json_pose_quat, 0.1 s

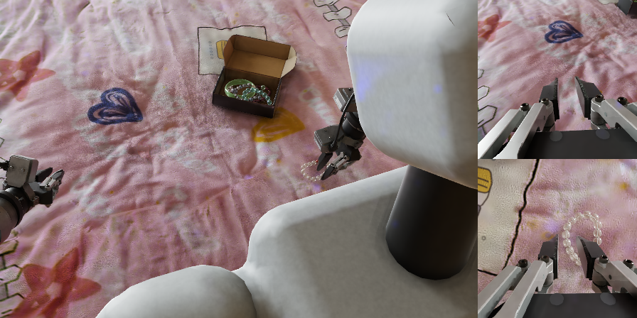R 382 -145 27, -1 34 -94, 100 3 0, 24. L 498 387 134, 68 -39 -62, -51 -86 0, 19. Camera -133 220 1021, 51 -17 -84, -33 -94 -1
{"right": {"position": [0.382, -0.145, 0.027], "rotation": [0.123, -0.687, -0.705, -0.123], "gripper": 0.024}, "left": {"position": [0.498, 0.387, 0.134], "rotation": [0.112, 0.868, -0.237, 0.422], "gripper": 0.019}}

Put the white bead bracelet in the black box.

{"right": {"position": [0.382, -0.142, 0.020], "rotation": [0.124, -0.686, -0.707, -0.124], "gripper": 0.025}, "left": {"gripper": 0.021}}
